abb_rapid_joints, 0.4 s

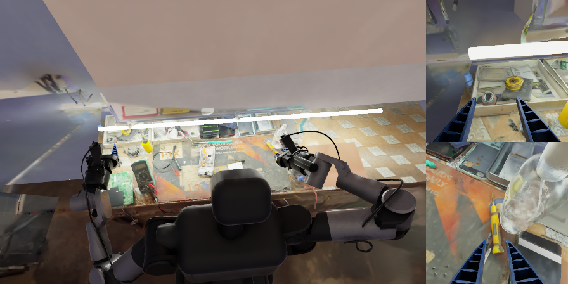R joints -79 -119 89 -142 -56 27 -51, 363 -285 53, 63 24 -74, 46 -88 11, 27. L joints 14 45 40 -119 -111 -44 -76, 434 476 130, 96 -1 -27, -3 -100 -5, 52. Camera -122 40 1145, 46 -2 -89, -9 -100 -2
T_ROB_R: MoveAbsJ [-78.8,-119.2,89.5,-141.8,-55.5,26.7,-51.1], vmax, fine, tool0;
T_ROB_R: g_MoveTo 26.9;
T_ROB_L: MoveAbsJ [13.5,44.6,39.7,-119.3,-111.2,-44.0,-75.6], vmax, fine, tool0;
T_ROB_L: g_MoveTo 52.0;

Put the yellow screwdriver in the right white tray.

T_ROB_R: MoveAbsJ [-78.8,-116.7,91.3,-141.5,-48.2,27.9,-42.2], vmax, fine, tool0;
T_ROB_R: g_MoveTo 27.9;
T_ROB_L: g_MoveTo 51.7;
